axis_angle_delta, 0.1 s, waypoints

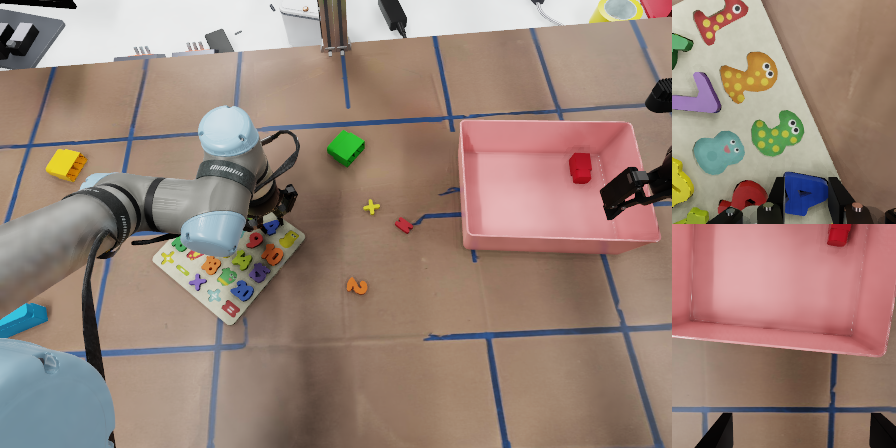R 427 -410 251, 0 0 -100, 0 -100 0, 87. L 549 146 19, 0 0 -100, 45 -89 0, 32. Camera 186 -21 808, 41 4 -91, -4 -100 -6

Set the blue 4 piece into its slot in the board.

right position: 0.0 0.0 0.0; rotation: 0.82 -0.39 0.42 0.3; gripper: 8.8
left rotation: 0.02 0.08 1.00 0.6; gripper: 0.5
